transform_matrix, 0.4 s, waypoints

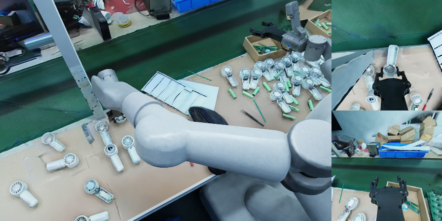R 564 -229 152, 96 14 -26, 13 -99 -3, 70. L 512 479 28, 13 -1 -99, -6 -100 0, 47. Camera -8 545 903, 45 -24 -86, -48 -88 0
right matrix: 0.265 0.133 0.955 0.564 0.007 -0.991 0.136 -0.229 0.964 -0.029 -0.263 0.152; gripper: 0.070
left matrix: 0.989 -0.056 0.134 0.512 -0.056 -0.998 -0.005 0.479 0.134 -0.002 -0.991 0.028; gripper: 0.047

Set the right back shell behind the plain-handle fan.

left matrix: 0.988 -0.060 0.142 0.513 -0.059 -0.998 -0.010 0.478 0.142 0.001 -0.990 0.049; gripper: 0.001
